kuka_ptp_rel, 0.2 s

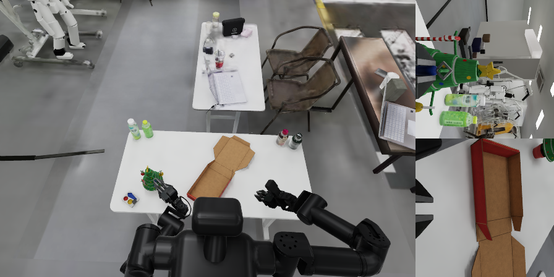R joints -63 -91 99 -128 -56 15 11, 343 -245 157, 41 58 -71, 82 -58 0, 15. L joints 14 17 -25 -100 9 -12 76, 396 307 150, 67 74 0, 74 -67 1, 12. Camera -103 28 1376, 55 1 -84, 3 -100 1

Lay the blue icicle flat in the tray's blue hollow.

R: GRIP(15.7)
L: PTP_REL {A1 0.56, A2 -0.14, A3 -0.50, A4 -0.68, A5 -0.62, A6 0.21, A7 0.61}
L: GRIP(1.7)
